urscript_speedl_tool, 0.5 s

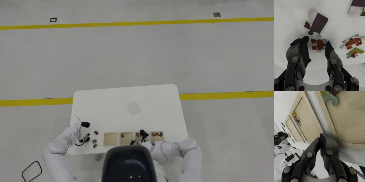R -63 1433 328, -58 73 37, 61 69 -40, 0. L -439 1433 355, -2 100 0, 98 2 -19, 30. Camera 1445, -1 87 50, 100 1 0

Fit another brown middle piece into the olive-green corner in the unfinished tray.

speedl(in_tool([0.000, 0.000, 0.000, 0.00, 0.00, 0.00]), a=5) # right
rq_move(255) # right
speedl(in_tool([0.000, -0.001, 0.000, 0.01, 0.00, 0.00]), a=5) # left
rq_move(209) # left
